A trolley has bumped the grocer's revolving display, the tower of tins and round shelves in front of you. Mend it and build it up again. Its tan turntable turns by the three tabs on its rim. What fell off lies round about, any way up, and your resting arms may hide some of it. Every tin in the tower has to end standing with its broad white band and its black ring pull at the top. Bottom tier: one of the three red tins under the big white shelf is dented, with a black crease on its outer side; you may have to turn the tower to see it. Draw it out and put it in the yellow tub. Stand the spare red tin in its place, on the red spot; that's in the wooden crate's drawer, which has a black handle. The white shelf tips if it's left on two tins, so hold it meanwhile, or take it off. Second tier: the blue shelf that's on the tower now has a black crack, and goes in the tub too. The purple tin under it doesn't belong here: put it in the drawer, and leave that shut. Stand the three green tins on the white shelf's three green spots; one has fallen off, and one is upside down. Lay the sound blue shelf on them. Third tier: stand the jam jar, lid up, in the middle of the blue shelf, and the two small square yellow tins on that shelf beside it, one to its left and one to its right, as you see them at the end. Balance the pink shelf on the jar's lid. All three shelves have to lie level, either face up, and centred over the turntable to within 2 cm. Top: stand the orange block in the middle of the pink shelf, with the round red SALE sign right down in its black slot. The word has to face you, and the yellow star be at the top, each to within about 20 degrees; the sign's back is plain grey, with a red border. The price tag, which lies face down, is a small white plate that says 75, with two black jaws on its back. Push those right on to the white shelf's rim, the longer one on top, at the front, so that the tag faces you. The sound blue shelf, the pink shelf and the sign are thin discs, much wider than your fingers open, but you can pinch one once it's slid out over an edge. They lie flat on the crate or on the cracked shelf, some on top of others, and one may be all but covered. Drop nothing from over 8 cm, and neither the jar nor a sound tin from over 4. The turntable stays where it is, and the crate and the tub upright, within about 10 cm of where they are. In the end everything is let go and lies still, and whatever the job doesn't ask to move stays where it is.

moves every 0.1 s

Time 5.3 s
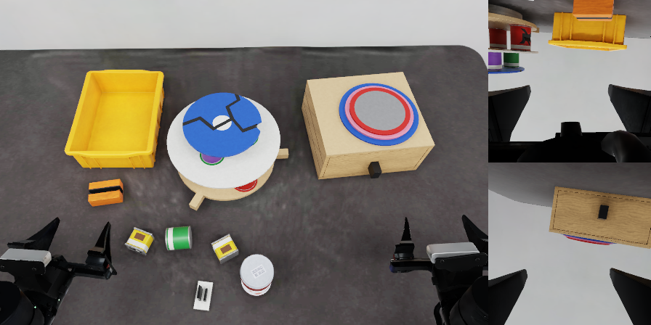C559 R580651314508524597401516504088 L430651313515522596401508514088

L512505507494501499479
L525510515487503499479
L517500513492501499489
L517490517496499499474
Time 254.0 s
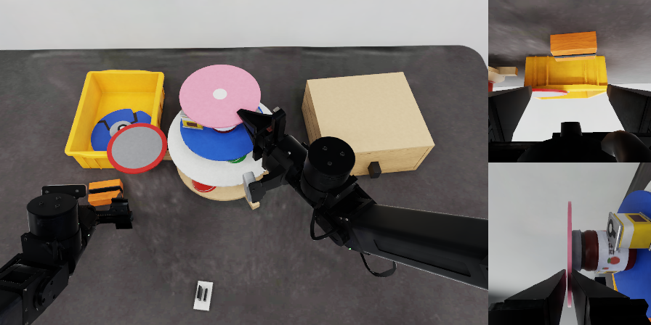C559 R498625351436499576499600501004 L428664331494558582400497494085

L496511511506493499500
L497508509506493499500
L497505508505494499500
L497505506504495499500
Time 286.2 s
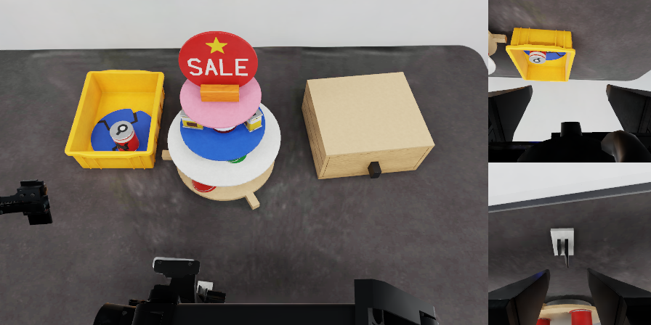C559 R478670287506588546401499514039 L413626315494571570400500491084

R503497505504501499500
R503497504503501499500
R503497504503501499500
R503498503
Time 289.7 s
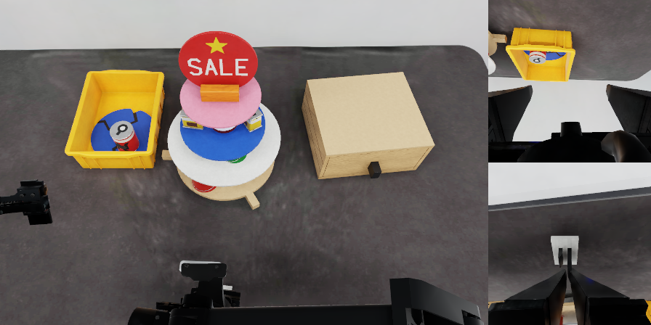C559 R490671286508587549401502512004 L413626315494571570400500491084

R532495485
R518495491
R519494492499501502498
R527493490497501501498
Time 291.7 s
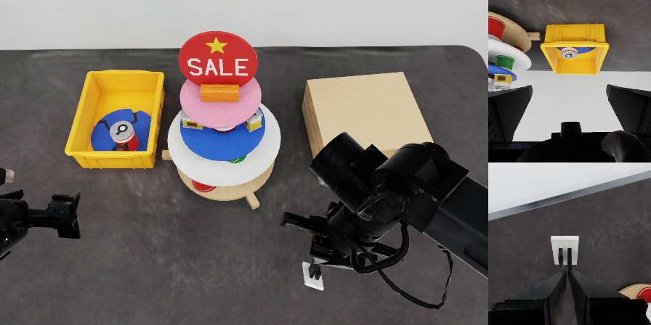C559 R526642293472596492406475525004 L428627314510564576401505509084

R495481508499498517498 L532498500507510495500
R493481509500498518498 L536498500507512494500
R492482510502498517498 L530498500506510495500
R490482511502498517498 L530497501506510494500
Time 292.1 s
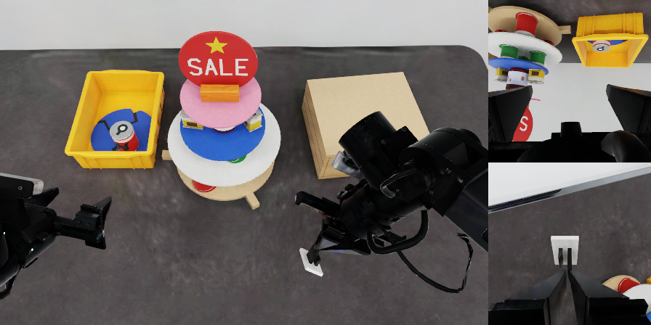C559 R526638297456589491412459526004 L440627314526557578404510525084

R488482513503498519498 L535497500507512494500
R488484511503498517498 L531497500506511494500
R486486512504498518498 L531496500506511494496
R484488513503497519498 L536497500506512493500
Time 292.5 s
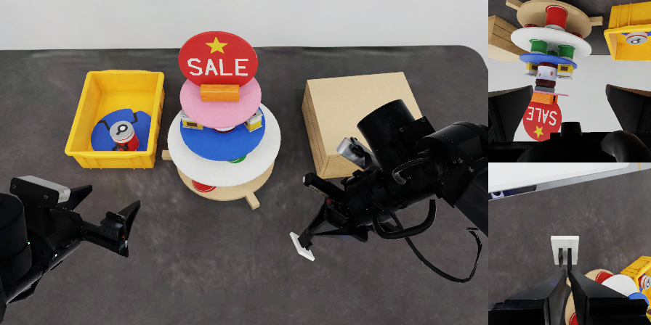C559 R523634302440580492422443525004 L453627313541550576409514540081

R485489512503497517498 L531497499505511494500
R482489513504497517498 L531497500505511493500
R479489515504496519498 L536497499505513493500
R481490513504496517498 L531498499504512494500
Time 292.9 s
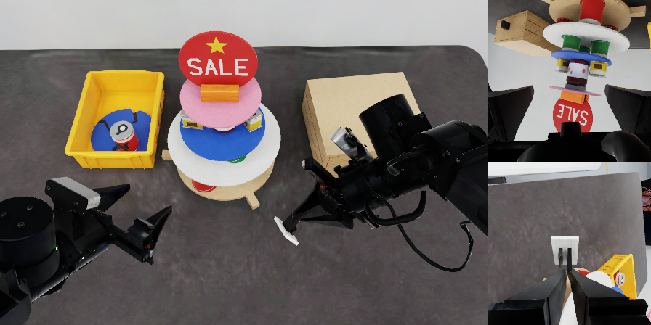C559 R517634308427568493433429523004 L465628313556542571418518554080

R481490513504496517498 L532496500504512493500
R479489515504495519498 L536497499505513493500
R482489514504496517498 L532497499504512493500
R482488513504495517498 L531496500504511493500
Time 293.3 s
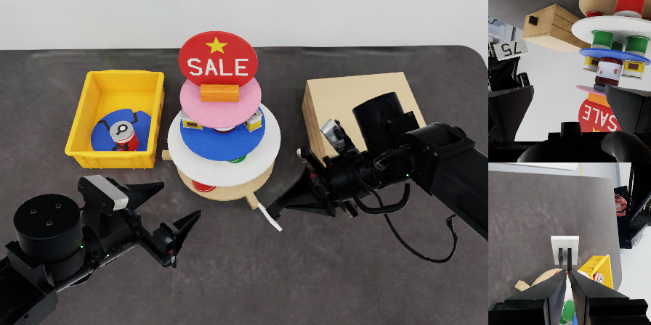C559 R512634314416554492445418519004 L477628313570535563429521567080

R482488513504495517498 L532496500504511493500
R483489512504495516498 L531497499503511494500
R487488507503496512498 L521497500503508495500
R489488506503495511498 L517498502502505497500
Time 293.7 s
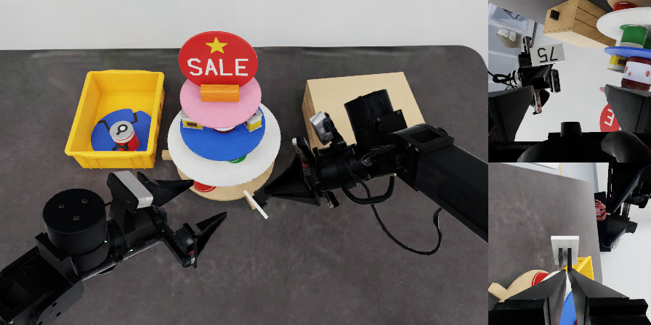C559 R507633318410543490456411515004 L486628313578529555438523575080

R489490505503495510498 L515499504502503498500
R490489505504496510498 L513500504
R491487504504496510498 L511496505502501498500
R492488502503496509498 L509495505
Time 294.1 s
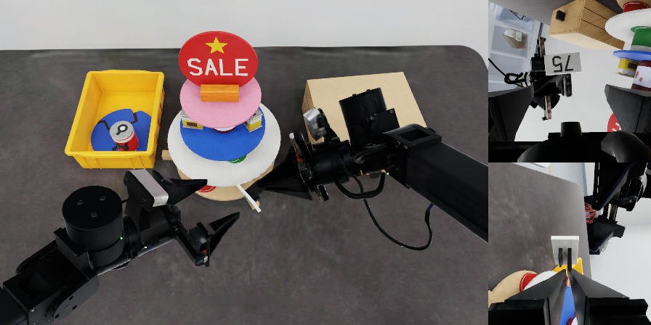C559 R504633321407536488463408513004 L491630314580528553441523577080

R493490502502496507498 L508496505501501498500
R493490502502496507498 L508496505
R493489502503496507498 L508497504
R493487501504497507498 L507496503
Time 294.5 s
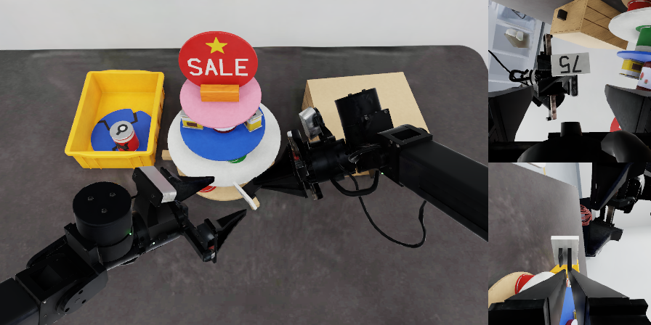C559 R503634322406532487466407512004 L493630315581528552442524578080

R495487499503497506498 L504496502
R496489498502497505498 L502496502
R497491497501497504498 L501496502
R498491497502497504498 L501496502
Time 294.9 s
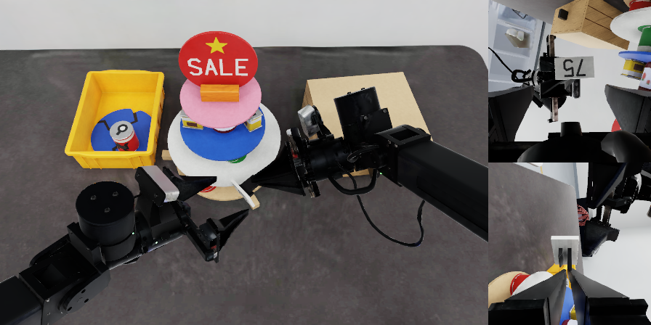C559 R502633323406530486468406511004 L494630315581527552442524578080

R498490497502497504498 L501497502
R498491498502498503498 L501497502
R498493499 L501497501
R499496500
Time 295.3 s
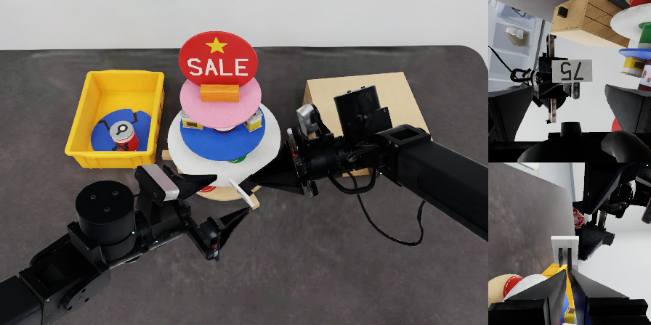C559 R502631322405528485470405509004 L494629316581527552442524578080

R500498500
hold
hold
L503501504
L506503507
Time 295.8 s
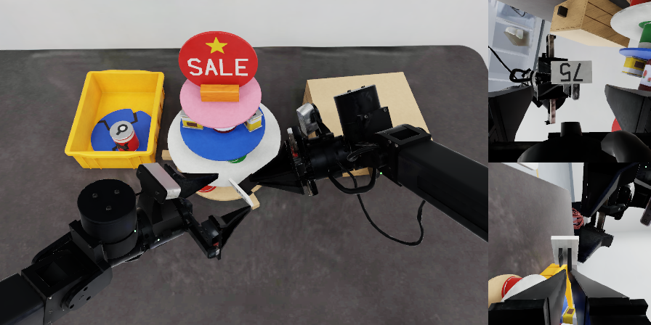C559 R502631322405528485471405509004 L495629316581527552442524578080

L506504507
L503502504
L503500503
L504501504
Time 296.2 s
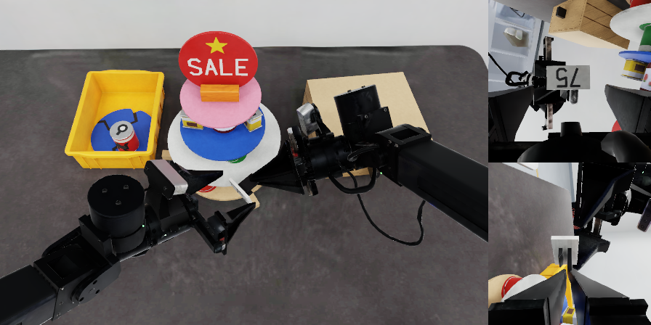C559 R502631322405528485471405509004 L496630318581527552442524578080

L505502505
L505502506
L503501504
L501501502500499500460
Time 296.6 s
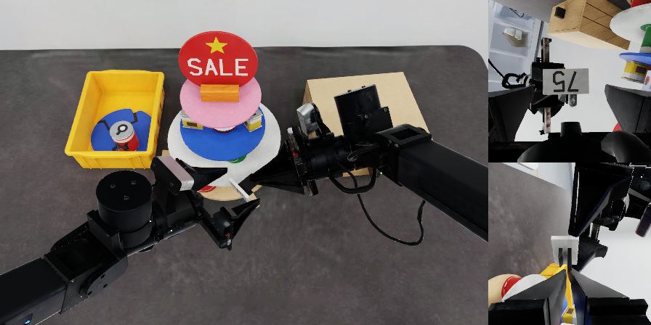C559 R502631322405528485471405509004 L498631320581527552442524578080

L500500501500499500460
L500500500500500500460
L498502502500499500460
L498502503500499500460
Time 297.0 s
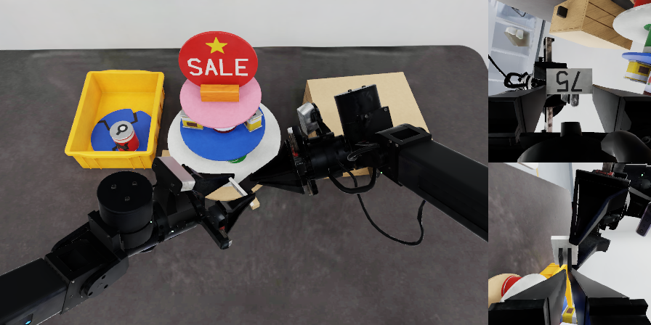C559 R502631322405528485471405509004 L499631319582526552443524578049

L498501502500499500460
L498501502
L498501502
L498501502
L498501502
L498501502
L498501502
L498501502
L498501502
L498501502
L499501501
L499501501
L499501502
L499501502
R500499499500500500522 L499500501
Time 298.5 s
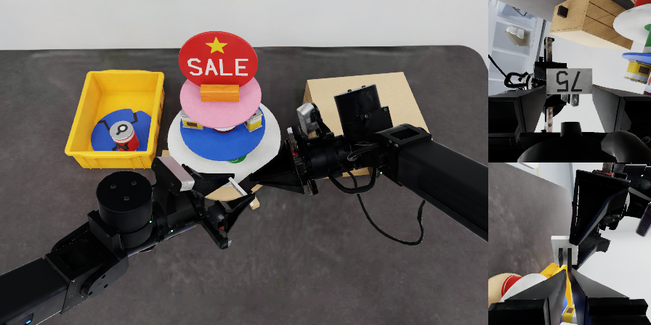C559 R502631322405528485471405509007 L498631320581526552442524578049

R500499499500500500522 L499501502
R500501501500500499515 L501500498
R500503504 L509499488499507499490
R500502504 L508499489499506499490
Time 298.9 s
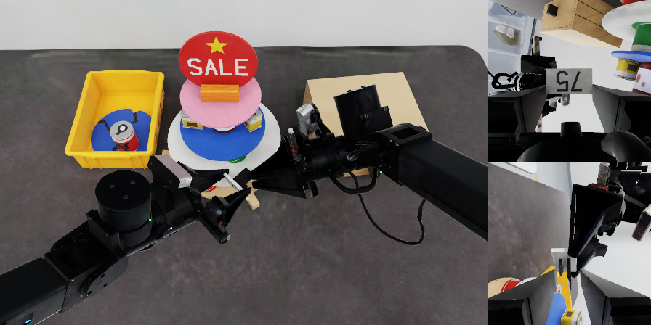C559 R502630321405527483471405510024 L497631322579527556439523575049

R500502504 L505499493499504499490
R500501503 L503500497
R500501502 L502500498
hold
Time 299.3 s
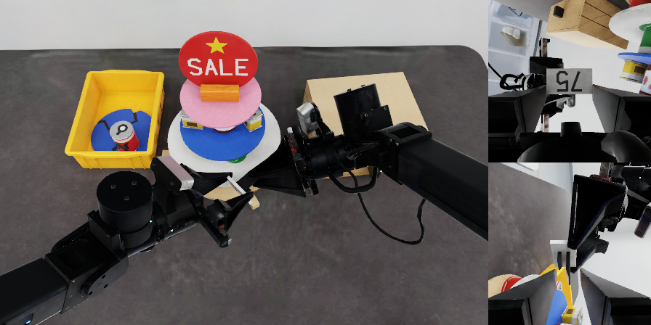C559 R502631322405528485470405509024 L498631320581527553441524577049

hold
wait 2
R514497501502501499500 L498505501496494503490
R527494503503502498500 L496510502492488505490
R534495500508504495500 L493513505490482506490
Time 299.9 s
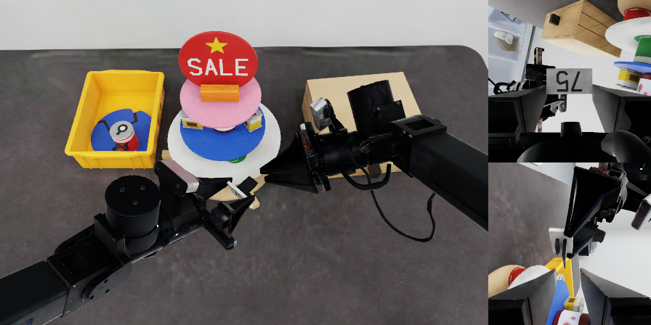C559 R508630324406531488468406507024 L498634320575533557435527571049

R532498495513504492500 L491513507491480507490
R529501494516505490500 L490514507492480507490
R528506494516505488500 L490514507493480508490
R527506495515505488500 L490515506495479508490
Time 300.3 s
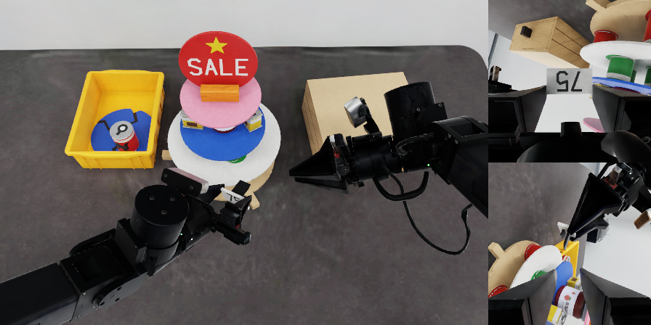C559 R519629322410544502456411490024 L496640321557546568418525551049

R526506495515505487500 L490514506497479508490
R526506495515506487500 L489514506499478509490
R526506495515506487500 L488513507501478509490
R526505495514506486500 L488513507503479509490
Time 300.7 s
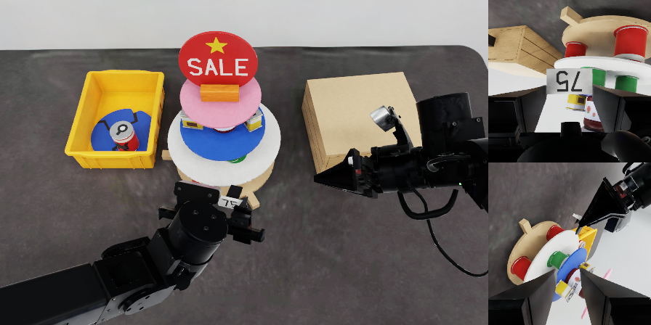C559 R528630321418554517443421478024 L494645322536552577407517532049

R526505495513505486500 L488513507505479509490
R527506495513505485500 L488513508507480509490
R527506495513506485500 L488513508509480509490
R527505495513506485500 L490512515509484506490
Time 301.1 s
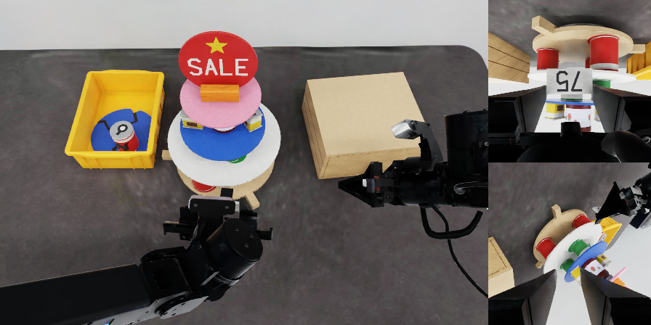C559 R538631319431564533428438469024 L491652323510550586401504510049

R527505496512506485500 L492509522508489504490
R528506496511506484500 L495502517506494501490
R528505496511506484500 L497497508504497500490
R528505495511506483500 L498496503
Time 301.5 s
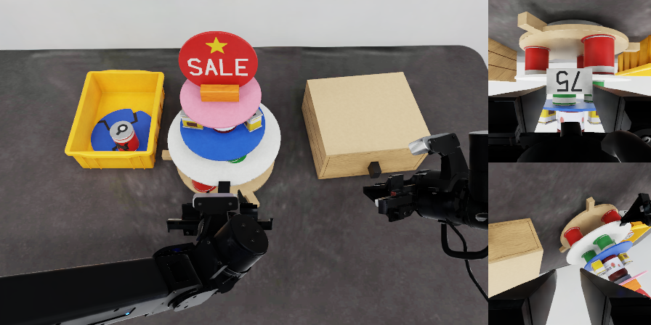C559 R549632318449570550414462467024 L490655328503545589400502502049

R528505495510506483500 L497498502
R527505496509506484500 L497498502
R523504497507506486500 L496498502501498502490
R518503497506505489500 L497499501
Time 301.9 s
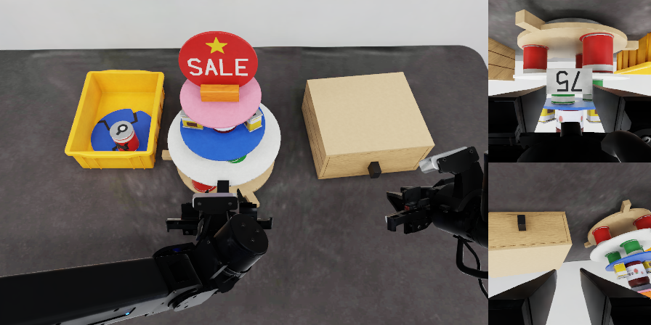C559 R558633317466572560407481469024 L489655329502544590400501501049

R511502498503503494500
R509502499503502495500
R509502499503502495500
R510502498503503494500
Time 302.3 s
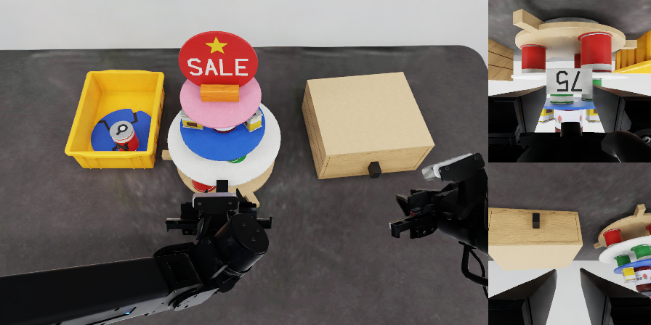C559 R562633316474572565405491471024 L489654329501544590400500500049

R509501499503503495500
R508501499503503495500
R508501499503502495500
R506501499502502496500
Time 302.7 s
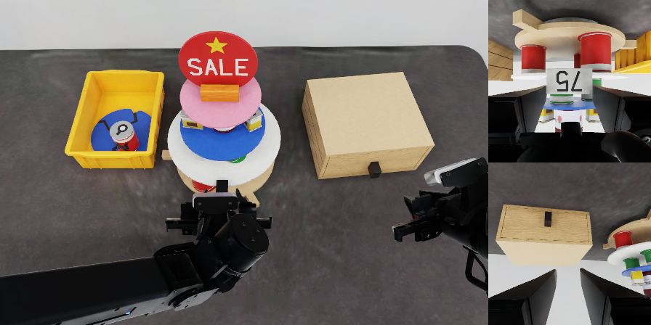C559 R565633315481571567404499474024 L489654329500544590400500500049

R503501500
hold
hold
hold
L500502501
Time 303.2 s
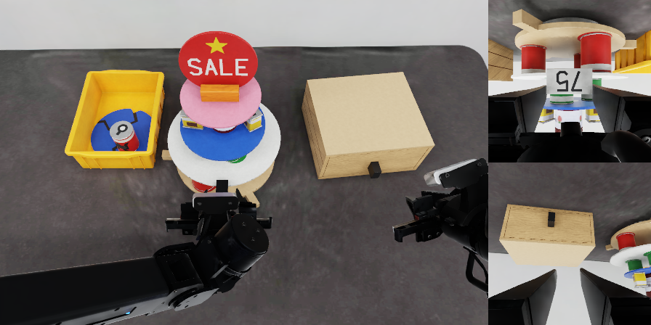C559 R565634315482571568403500474024 L489655329500544590400500500049

L500503502
L501504502
L502504502
L501504502
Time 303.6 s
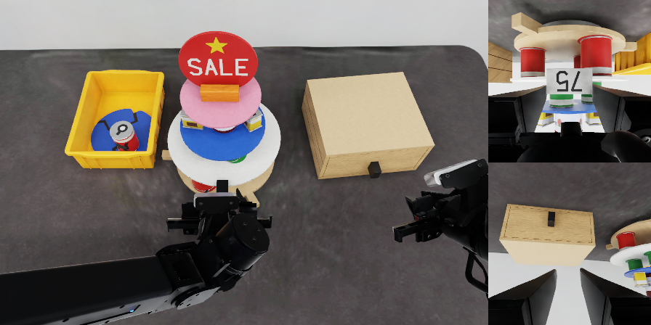C559 R565634315482571568403500474024 L489656330500544590400500500049

L501504502
L501503503
L501503504
L501502504
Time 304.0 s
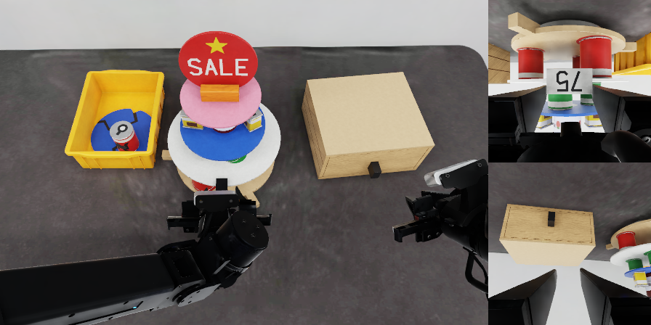C559 R565634315482571568403500475024 L488657331499543590400500499049

L502502504
L503501505
L503500506
L503499506
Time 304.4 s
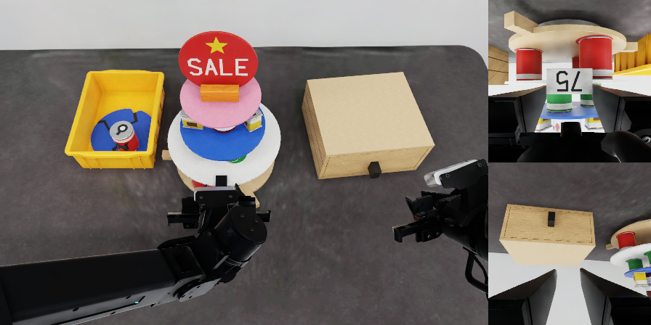C559 R565634315482571568403500475024 L488657333499544590400499499049

L503500505
L503500505
L504500505
L504500503
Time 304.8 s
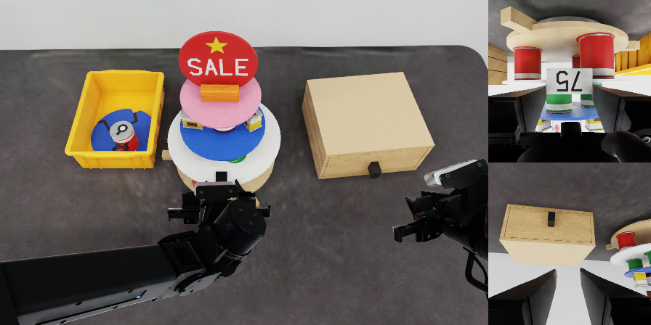C559 R565634315482571568403500475024 L488657335499544590400499499049

L503500501
L503500500
L503500500
L503500500
L503500500
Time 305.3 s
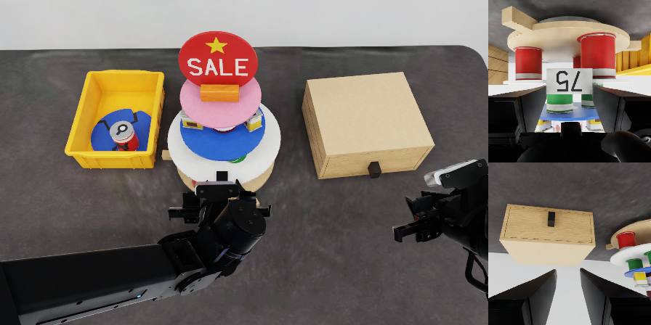C559 R565634315482571568403500475024 L489657335499544590400500500049

L502500500
hold
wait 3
L500500501
L500500502
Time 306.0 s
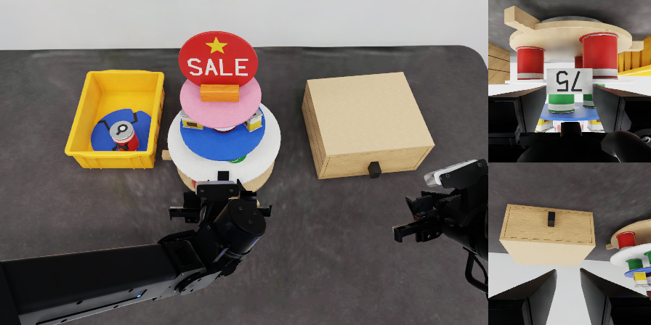C559 R565634315482571568403500475024 L489657335500544590400500500049

L500500502
hold
L500500502
L500500502
L499499502
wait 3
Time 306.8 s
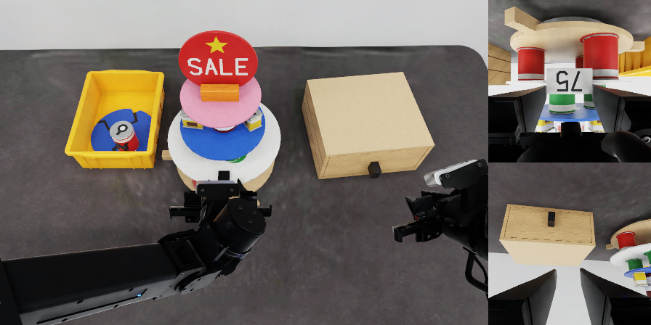C559 R565634315482571568403500475024 L489657335501544590400500501049

hold
hold
L499499501500499500522
L499500501500499500522
L499500500500500500518
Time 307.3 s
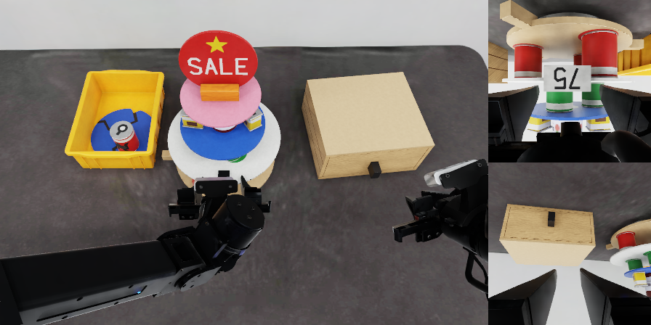C559 R565634315482571568403500475024 L489656337500544590400501499069

L502502496
L502502496
L501502497
L499502498
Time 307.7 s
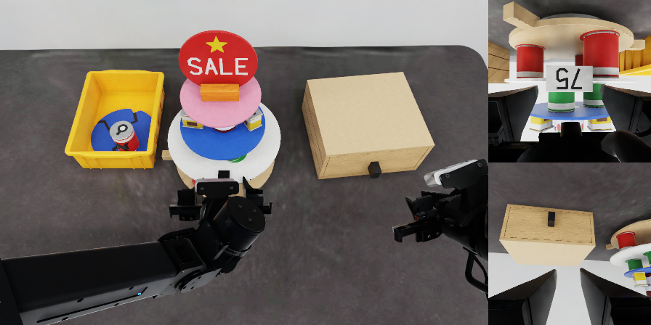C559 R565634315482571568403500475024 L489657336500544590400501500070

L500502499
hold
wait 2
L500497488
L499494477
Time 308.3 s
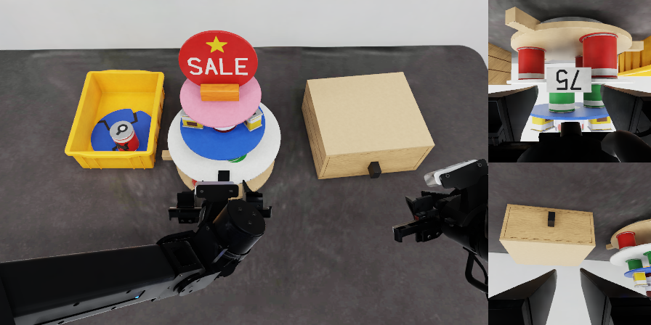C559 R565634315482571568403500475024 L489656333502545589400500502070

L486489476496500502500
L473488482493499504500
L465488487491500505500
L463492488489502506500
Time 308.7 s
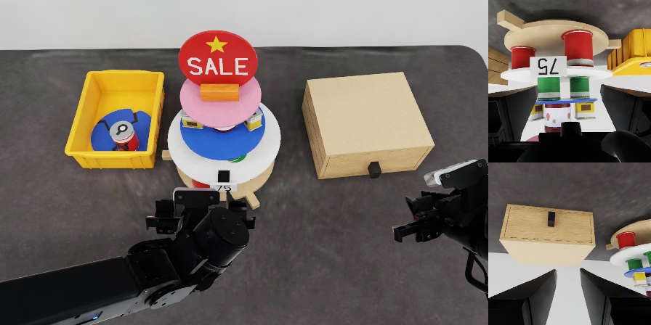C559 R565634315482571568403500475024 L480651326501552586400497502070

L463492489489503506500
L464491490489504505500
L464491490490505504500
L464491491490505503500
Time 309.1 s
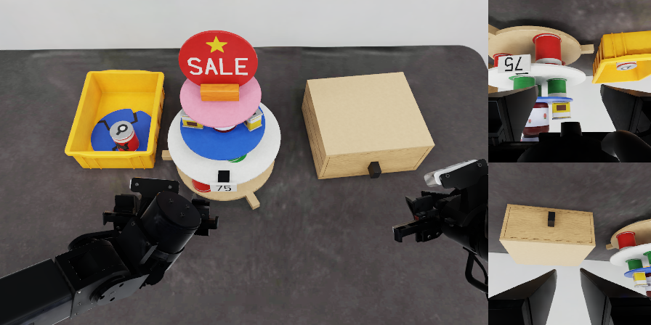C559 R565634315482571568403500475024 L466646323502562578400494507070

L478496494494504502500
L479495494495504502500
L472491493494505501500
L465488493494506500500
